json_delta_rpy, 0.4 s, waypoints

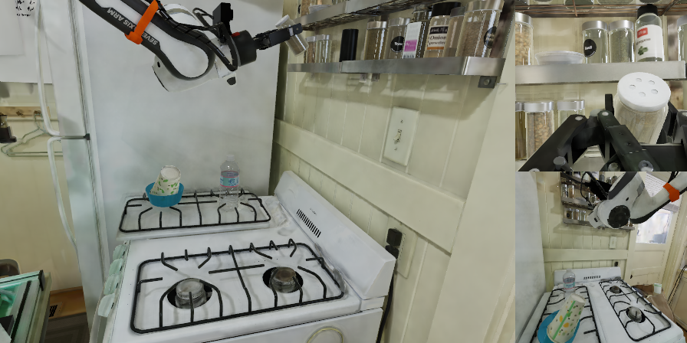R 698 134 572, 90 -19 39, -19 -98 -3, 44. Camera 260 -556 470, 44 84 -32, 89 -45 6

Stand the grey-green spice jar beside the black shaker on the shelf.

{"arm": {"position": {"x": 29.5, "y": 1.5, "z": 21.7}, "rotation": {"roll": -0.3, "pitch": -3.4, "yaw": -0.2}, "grip": 0.03}}
